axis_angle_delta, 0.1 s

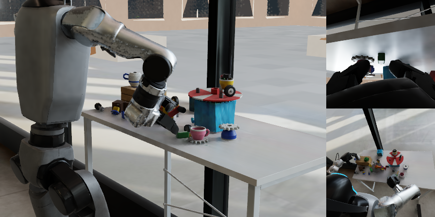R 259 -157 33, 66 -26 -71, 36 93 -1, 32, tips -26 58 125, -26 97 118, -53 38 50. L 327 167 209, -6 -60 -80, 85 -45 27, 37, tips 22 60 122, 25 102 125, 50 39 48. Camera -589 -1060 372, 65 72 -22, 74 -67 1

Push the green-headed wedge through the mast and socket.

right position: 0.6 -0.2 -0.6; rotation: 0.01 -0.07 1.00 0.4; gripper: 3.8; thumb: 0.0 0.0 0.0; index: 0.0 -0.1 0.0; middle: 0.0 0.0 0.0
left position: 0.0 0.0 0.0; gripper: 4.3; thumb: 0.0 0.0 0.0; index: 0.0 -0.1 0.0
